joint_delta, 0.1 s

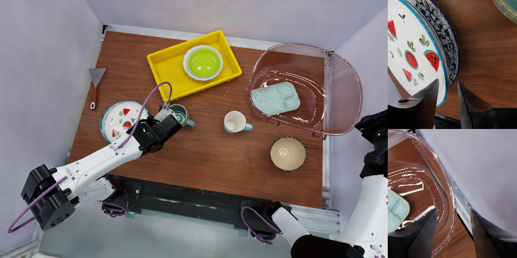R joints -36 79 66 -14 -4 1, 351 -542 235, 75 -47 -46, -54 -84 -4, 44. L joints -41 88 57 -53 -33 -16, 238 212 77, 42 36 -83, -28 -82 -49, 25. Camera 134 -12 794, 20 5 -98, 15 -99 -2

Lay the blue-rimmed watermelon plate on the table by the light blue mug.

R500500500500500500499 L507492496506509507501
